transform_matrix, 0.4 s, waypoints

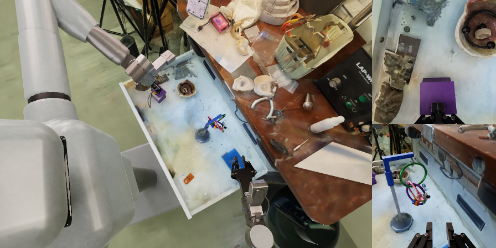R 453 -78 187, 24 91 -34, 97 -26 0, 20. L 246 354 80, 16 8 -98, 46 -89 0, 0. Camera 244 -56 924, 8 23 -97, 94 -34 0
right matrix: 0.087 0.966 0.243 0.453 0.326 -0.258 0.910 -0.078 0.941 0.000 -0.337 0.187; gripper: 0.020
left matrix: 0.876 0.456 0.159 0.246 0.449 -0.890 0.081 0.354 0.178 0.000 -0.984 0.080; gripper: 0.000

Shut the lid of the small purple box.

left matrix: 0.876 0.457 0.156 0.238 0.450 -0.889 0.079 0.348 0.175 0.001 -0.985 0.071
